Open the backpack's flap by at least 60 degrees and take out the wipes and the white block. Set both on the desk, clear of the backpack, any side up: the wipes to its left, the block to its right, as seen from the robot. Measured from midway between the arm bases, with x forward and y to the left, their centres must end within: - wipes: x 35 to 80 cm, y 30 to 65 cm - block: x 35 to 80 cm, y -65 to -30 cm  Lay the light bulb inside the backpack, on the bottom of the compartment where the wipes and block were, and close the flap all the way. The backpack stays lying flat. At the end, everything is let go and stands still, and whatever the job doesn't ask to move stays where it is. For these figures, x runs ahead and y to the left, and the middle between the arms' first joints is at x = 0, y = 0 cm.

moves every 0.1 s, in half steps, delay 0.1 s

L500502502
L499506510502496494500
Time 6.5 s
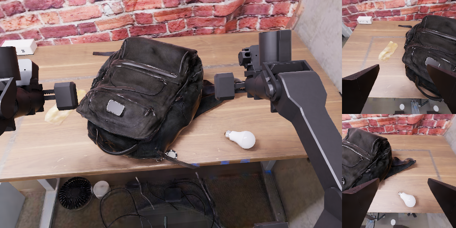C550 R544615376496563577600498507087 L419612365493565576599497512086

L499510518505494488500
L498518528509490481500
L500522534512488477500
L499528540512486471500
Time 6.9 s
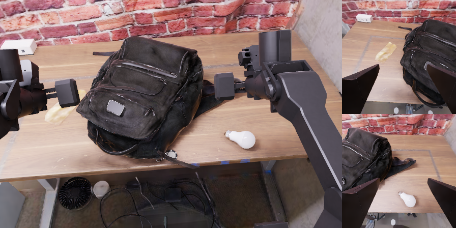C550 R544615376496563577600498507086 L419615369494562578598487517086

L497532542512484467500
L497538544515482463500
L497542542517482459500
L497544540517482455500
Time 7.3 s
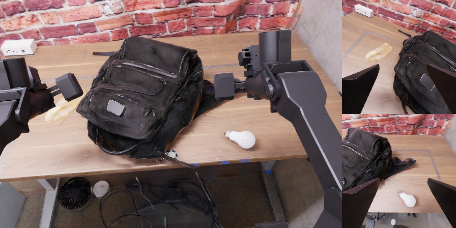C550 R544615376496563577600498507086 L419622377498555583589463526086

L496544536517482453500
L496544530515484451500
L496544524515486451500
L499542518515488451500
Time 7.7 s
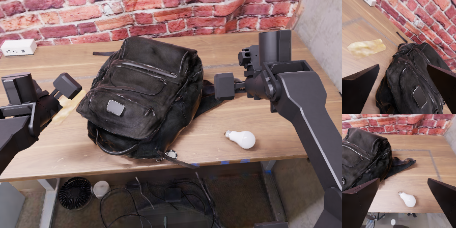C550 R544615376496563577600498507086 L418631383504545589568433531086

L499544510513488451500
L500540504513490453500
L500536498513490453500
L501532492511492457500
